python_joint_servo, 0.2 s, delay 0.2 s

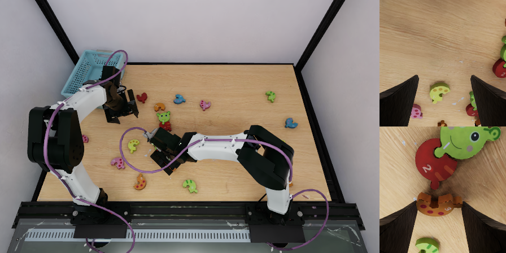R joints 64 113 70 -22 4 12, 192 66 25, 26 35 -90, 78 -63 -2, 62. L joints -5 104 72 -38 1 -23, 372 257 78, 34 -3 -94, 28 -95 13, 76. Camera -119 -3 849, 50 0 -86, 0 -100 0
right.servo_j([1.112, 1.968, 1.229, -0.387, 0.072, 0.208])
right.gripper.move(0.062)
left.servo_j([-0.089, 1.813, 1.255, -0.669, 0.015, -0.399])
left.gripper.move(0.076)

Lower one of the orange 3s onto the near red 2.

right.servo_j([1.118, 1.938, 1.217, -0.373, 0.090, 0.213])
right.gripper.move(0.048)
left.gripper.move(0.077)
